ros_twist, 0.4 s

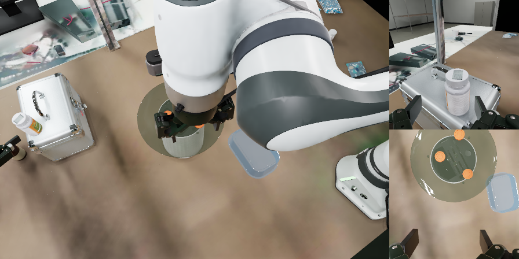R 291 -23 393, 0 -1 -100, -24 -97 1, 88. L 618 400 227, 50 -79 -34, -85 -53 -3, 77. Camera 115 84 880, 34 -21 -92, -50 -86 1

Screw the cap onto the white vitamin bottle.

right_twist: {linear: {x: 0.000, y: 0.000, z: 0.000}, angular: {x: 0.00, y: 0.00, z: 0.00}}
right_gripper: {position: 0.088}
left_twist: {linear: {x: -0.009, y: 0.017, z: 0.032}, angular: {x: 0.01, y: 0.00, z: 0.00}}
left_gripper: {position: 0.088}
